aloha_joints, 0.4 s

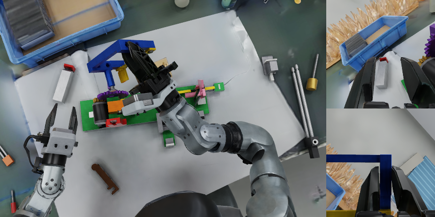R joints -57 -24 40 -28 -20 45 -15, 368 3 305, 85 36 40, -6 -68 73, 14. L joints -60 95 -88 -16 -55 -30 21, 336 186 141, 91 -37 -18, -41 -81 -41, 33. Camera 155 4 824, 17 -5 -98, -30 -95 0
[-1.050, 1.657, -1.545, -0.280, -0.963, -0.516, 0.370, 0.40, -0.991, -0.416, 0.700, -0.480, -0.341, 0.779, -0.259, 0.17]

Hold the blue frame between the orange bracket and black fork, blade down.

[-1.004, 1.588, -1.546, -0.453, -1.070, -0.637, 0.557, 0.41, -0.994, -0.416, 0.702, -0.478, -0.345, 0.776, -0.263, 0.00]
